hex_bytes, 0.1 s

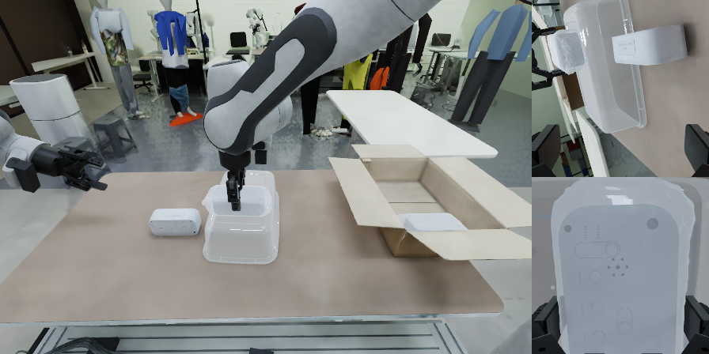R -75 414 519, 0 100 0, -6 0 -100, 77. L -459 386 577, 91 40 1, -40 90 20, 85. Camera 556, 0 56 83, 100 1 0

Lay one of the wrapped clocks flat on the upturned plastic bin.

7FC7FC80080080080091480080080080080080000E
